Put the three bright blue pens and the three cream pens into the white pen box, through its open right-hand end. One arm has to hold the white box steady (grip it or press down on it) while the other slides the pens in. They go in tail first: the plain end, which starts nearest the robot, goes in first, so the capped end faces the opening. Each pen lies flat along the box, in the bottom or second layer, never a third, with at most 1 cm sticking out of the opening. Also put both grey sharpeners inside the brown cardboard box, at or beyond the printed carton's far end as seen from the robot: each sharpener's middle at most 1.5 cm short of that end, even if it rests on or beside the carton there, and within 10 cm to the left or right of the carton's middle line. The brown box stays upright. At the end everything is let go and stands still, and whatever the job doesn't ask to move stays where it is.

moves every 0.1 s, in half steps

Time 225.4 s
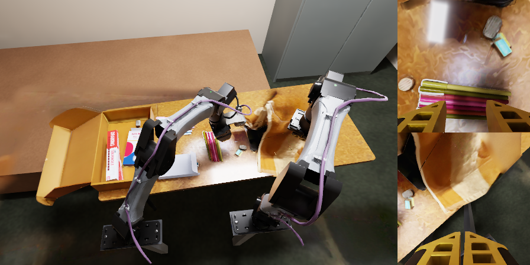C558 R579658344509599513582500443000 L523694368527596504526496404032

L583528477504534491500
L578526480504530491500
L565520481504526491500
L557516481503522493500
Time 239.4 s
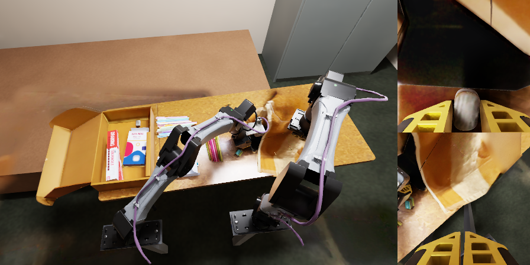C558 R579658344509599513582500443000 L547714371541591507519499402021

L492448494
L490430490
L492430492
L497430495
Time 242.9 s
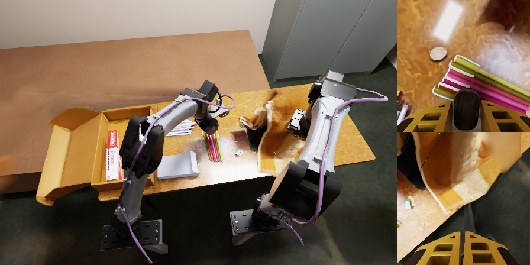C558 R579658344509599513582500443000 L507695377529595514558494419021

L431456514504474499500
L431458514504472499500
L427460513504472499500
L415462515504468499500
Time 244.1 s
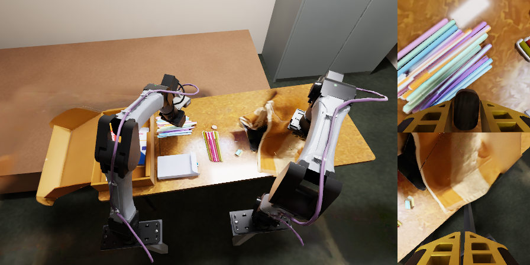C558 R579658344509599513582500443000 L471694385519596520586494449021

L428464508504474501500
L424464509502474502500
L426464507502472502500
L413464507500470502500
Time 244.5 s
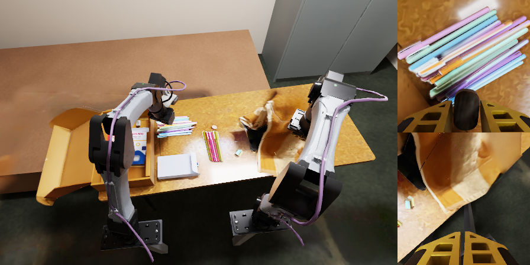C558 R579658344509599513582500443000 L460694387515597521592494461021

L430464506502474502500
L426462509502474502500
L425462513503472503500
L416462517503470503500
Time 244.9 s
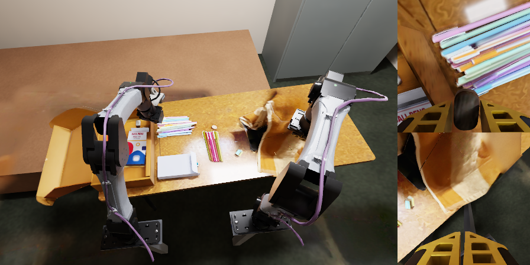C558 R579658344509599513582500443000 L447693388511597521596495474021

L430464516503474503500
L425476515501472504500
L425488513497472503500
L415496515495468503500
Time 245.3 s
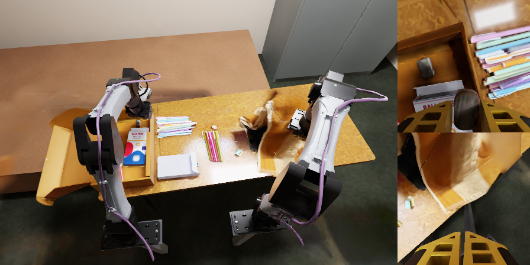C558 R579658344509599513582500443000 L436691391507597524599496487021

L431500512495474503500
L430514508495474503500
L432524507495476503500
L441522509496478501500
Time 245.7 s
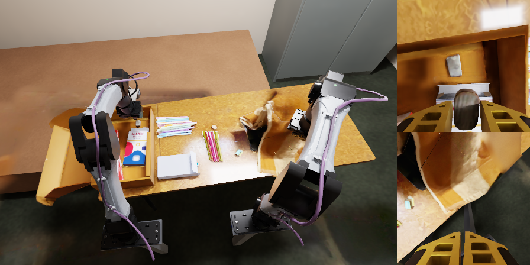C558 R579658344509599513582500443000 L425694392503598521600497500021

L438532514497478503500
L436538517499478504500
L449530518501482504500
L452532523505482503500
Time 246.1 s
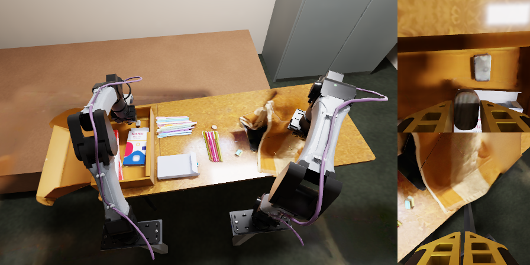C558 R579658344509599513582500443000 L417702391501599516600497510021

L455526527507484505500
L457526528507484505500
L461522525507486505500
L468520524507490505500
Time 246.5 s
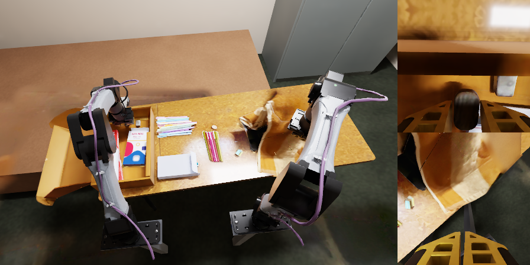C558 R579658344509599513582500443000 L412707392499599516599498516020

L476514522507492505500
L482514520507494503500
L486512518505494503500
L487514513505496503500
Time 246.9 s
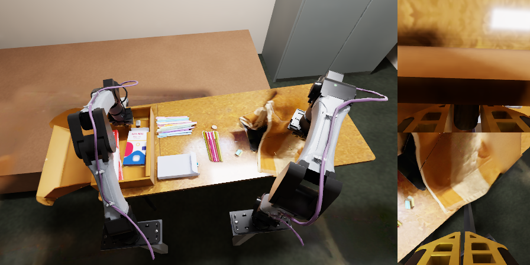C558 R579658344509599513582500443000 L410709394499599517599498517020

L488514511505496503500
L488518511505496503500
L489520507
L489518507
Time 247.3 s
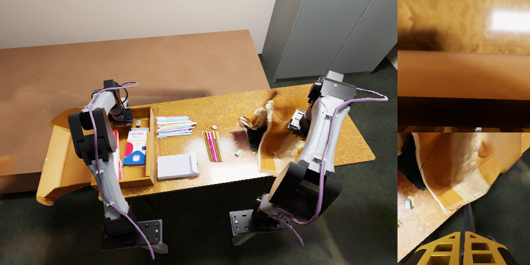C558 R579658344509599513582500443000 L410711394498598518599499517020

L489514505
L491510504
L491508504
L490508502500496502514
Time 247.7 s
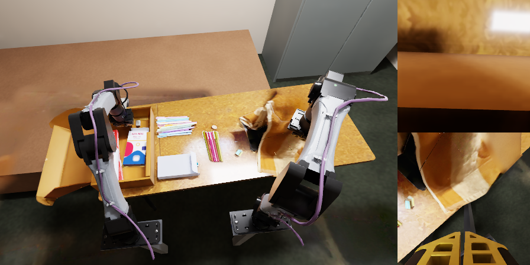C558 R579658344509599513582500443000 L410711395498598519599499517022

L490508502500496502513
L490508502500496502508
L494506501
L498502500
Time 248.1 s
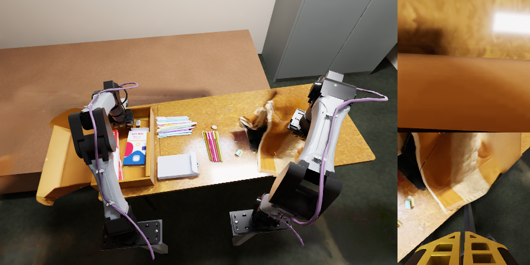C558 R579658344509599513582500443000 L409712395497598519598499519033

hold
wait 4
L502470500
L500440500
L501402496
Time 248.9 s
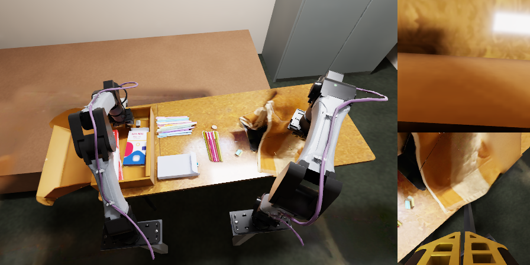C558 R579658344509599513582500443000 L409710395497598519598500519033

L501366494
L501348467
L501332442
L502360444
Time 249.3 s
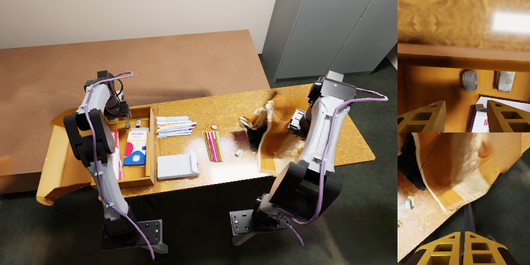C558 R579658344509599513582500443000 L408696393497598518598500520033

L499358434
L499362422
L501366414
L502366411
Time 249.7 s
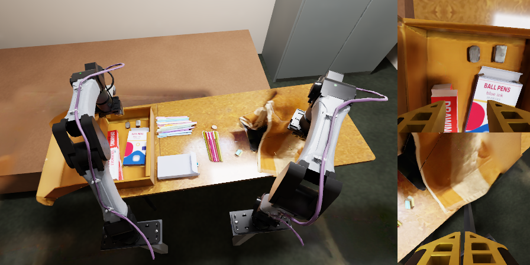C558 R579658344509599513582500443000 L407680385496598519598500522033

L506398435502506500500
L508430455500506498500
L508454473500506498500
L508462480502506500500
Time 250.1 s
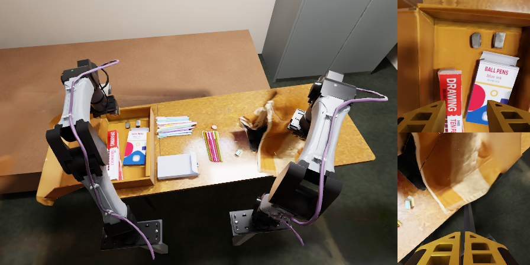C558 R579658344509599513582500443000 L407674380496598518598500521033

L507462484504506499500
L505462487504506499500
L506462488504506499500
L505466493506504501500
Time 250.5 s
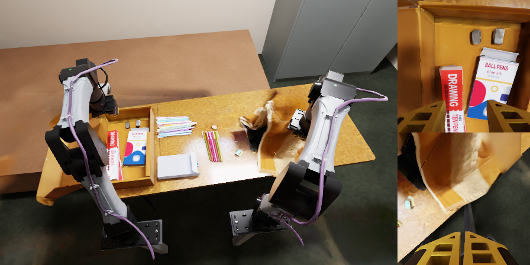C558 R579658344509599513582500443000 L407671379496598518598500520033

L505476495
L505492497
L504504501
L503512503
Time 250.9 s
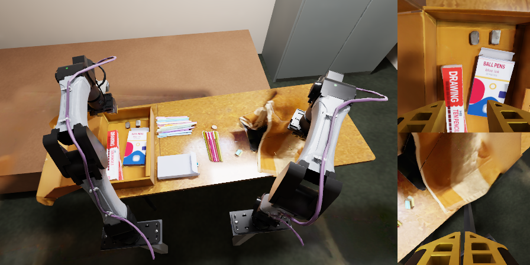C558 R579658344509599513582500443000 L408668378496598521598500519033

L503512503
L500510502
L500512502
L500510502
L500510502
L500510502
L500510502
R500500500500500500540 L500510502498500498540
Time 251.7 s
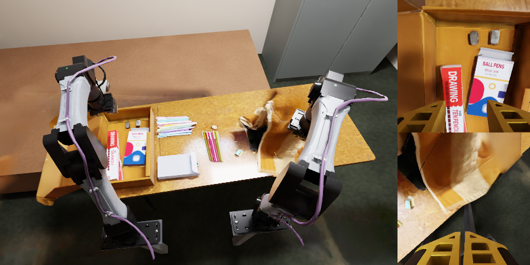C558 R579658344509599513582500443008 L408668378496598521598500519042

R500500500500500500540 L500510500498500498540
R500500500500500500540 L500510500498500498540
R500500500500500500540 L500510500498500498521
R500500500500500500540 L500508500498500498512
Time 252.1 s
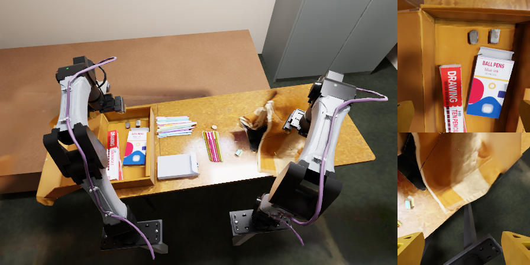C558 R579658344509599513582500443074 L408669378497598520598499519092

R500500500500500500526 L500504500
R500500500500500500511
hold
hold
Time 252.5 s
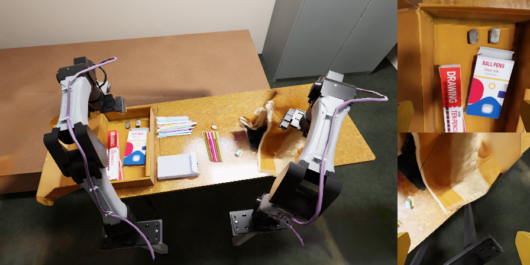C558 R579658344509599513582500443092 L408669378497598519598499518092

hold
hold
hold
hold
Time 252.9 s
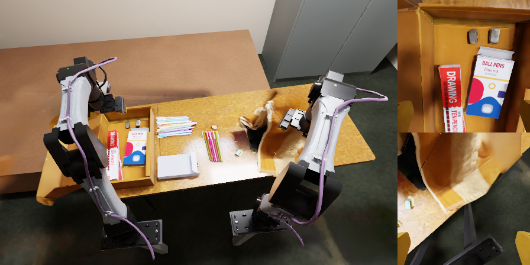C558 R579658344509599513582500443092 L408669378497598519598499518092

hold
hold
hold
hold
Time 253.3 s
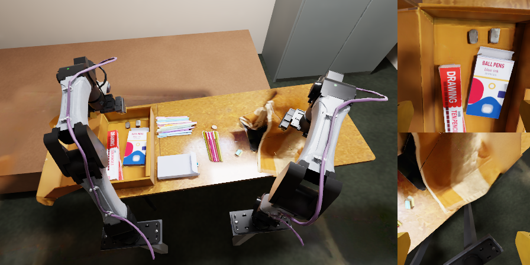C558 R579658344509599513582500443092 L408669378497598519598499518092

hold
hold
hold
hold
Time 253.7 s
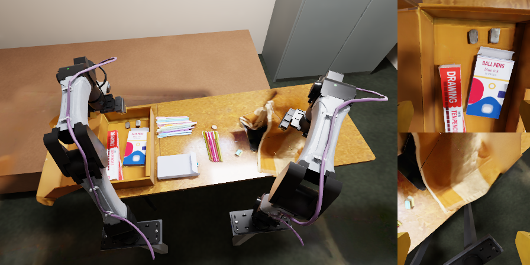C558 R579658344509599513582500443092 L408669378497598519598499518092

hold
hold
hold
hold
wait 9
done
